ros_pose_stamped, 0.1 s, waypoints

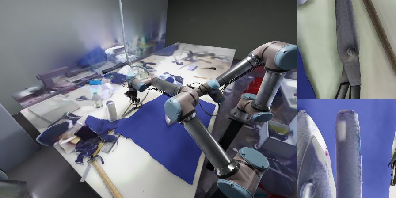R 489 25 169, 70 13 -71, 70 12 71, 64. L 875 137 66, 4 -11 -99, 98 -17 6, 42. Camera 250 837 779, 45 -68 -58, -83 -55 0
right_pose: {position: {x: 0.4892, y: 0.0253, z: 0.1688}, orientation: {x: 0.595, y: 0.706, z: 0.295, w: 0.244}}
right_gripper: {position: 0.0639}
left_pose: {position: {x: 0.8746, y: 0.1373, z: 0.0658}, orientation: {x: 0.766, y: 0.640, z: -0.019, w: 0.057}}
left_gripper: {position: 0.0424}

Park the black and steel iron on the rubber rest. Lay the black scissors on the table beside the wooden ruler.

right_pose: {position: {x: 0.5159, y: 0.0287, z: 0.1410}, orientation: {x: 0.594, y: 0.707, z: 0.294, w: 0.246}}
right_gripper: {position: 0.0663}
left_pose: {position: {x: 0.8811, y: 0.1677, z: 0.0440}, orientation: {x: 0.775, y: 0.632, z: 0.011, w: 0.012}}
left_gripper: {position: 0.0432}
